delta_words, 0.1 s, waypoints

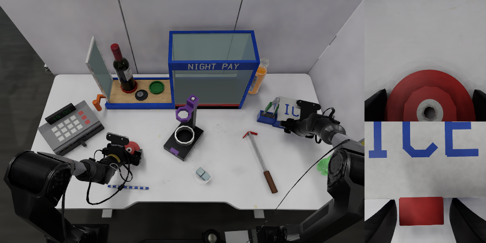R 426 808 392, 10 92 39, 96 1 -27, 52. L -215 841 323, 19 75 63, 96 0 -29, 82. Camera 855, -1 88 47, 100 1 0

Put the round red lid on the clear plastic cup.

R right 0 tipaway 0 L left 1 down 1 tipaway 0 close 6
